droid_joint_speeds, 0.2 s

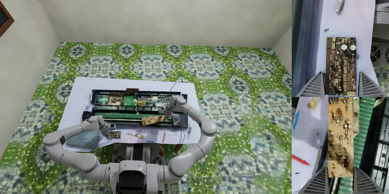R joints 28 -58 -114 -97 20 -18 64, 527 -226 117, 2 19 -98, 97 25 7, 56. L joints -13 77 110 -127 -21 49 -48, 384 258 20, 1 -14 -99, -100 -8 0, 77. Camera -102 -48 1416, 55 -1 -84, 2 -100 2

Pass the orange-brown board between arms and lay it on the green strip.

[-0.01, 0.10, 0.03, 0.00, 0.08, -0.17, -0.01, 0.58, -0.12, 0.07, -0.02, -0.13, 0.02, 0.09, -0.14, 0.35]
